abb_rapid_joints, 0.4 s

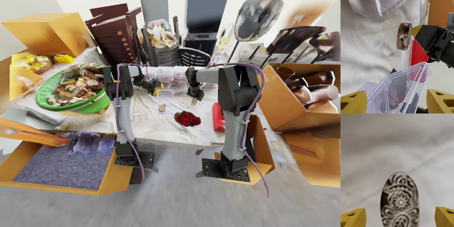R joints 22 124 93 -44 18 50, 450 -99 54, 34 -19 -92, -50 -86 -1, 54. L joints 9 138 111 -75 64 14, 448 154 108, 6 -90 -42, 2 -42 91, 48. Camera -77 4 569, 57 11 -81, 12 -99 -5
T_ROB_R: MoveAbsJ [22.1,123.7,93.0,-44.4,17.6,50.2], vmax, fine, tool0;
T_ROB_R: g_MoveTo 54.4;
T_ROB_L: MoveAbsJ [9.2,137.8,110.7,-75.1,64.4,14.1], vmax, fine, tool0;
T_ROB_L: g_MoveTo 47.8;

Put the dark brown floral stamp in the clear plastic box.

T_ROB_R: MoveAbsJ [22.2,126.2,92.9,-43.4,17.1,49.9], vmax, fine, tool0;
T_ROB_R: g_MoveTo 55.7;
T_ROB_L: g_MoveTo 48.5;
